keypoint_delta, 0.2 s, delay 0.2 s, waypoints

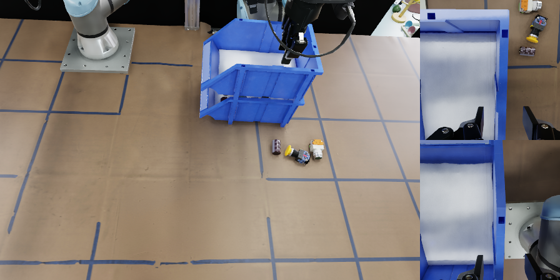R 154 471 722, 31 95 0, 1 0 100, 47. L 223 474 532, 0 100 0, -1 0 -100, 47. Camera 805, 6 87 50, 100 -7 0

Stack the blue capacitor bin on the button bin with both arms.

R500498500500499500500500500 L500499500500499500500499500
